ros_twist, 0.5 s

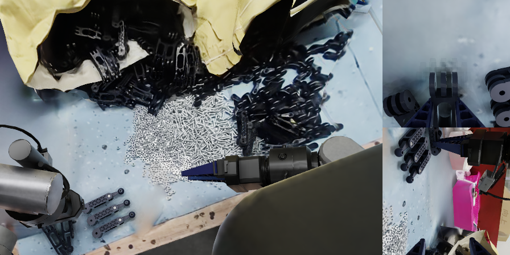R 299 -6 130, 28 91 -30, 9 29 95, 40. L 330 268 27, 0 1 -100, -12 -99 -1, 20. Camera 126 56 998, 29 -11 -95, -36 -93 0

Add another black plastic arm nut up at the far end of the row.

right_twist: {linear: {x: 0.000, y: 0.000, z: 0.000}, angular: {x: 0.00, y: 0.00, z: 0.00}}
right_gripper: {position: 0.040}
left_twist: {linear: {x: -0.003, y: -0.071, z: 0.067}, angular: {x: -0.10, y: 0.05, z: 0.53}}
left_gripper: {position: 0.009}
